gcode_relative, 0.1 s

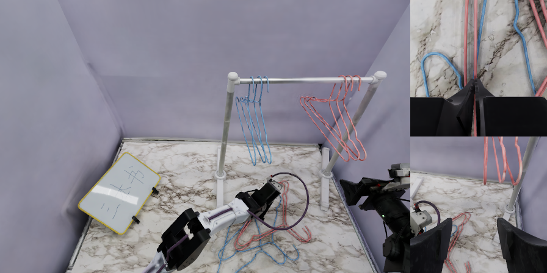R 299 -371 369, 99 10 -10, 11 -99 6, 63. L 359 -162 34, 48 -40 -78, -64 -77 0, 3. Camera -47 62 896, 69 1 -72, 3 -100 1

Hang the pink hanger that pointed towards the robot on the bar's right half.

T1 G91 G1 X3.6 Y9.4 Z-2.5 A-3.0 B-1.4 C2.1 S63.3
T2 G91 G1 X-1.0 Y1.0 Z3.9 A0.4 B0.4 C0.0 S0.0
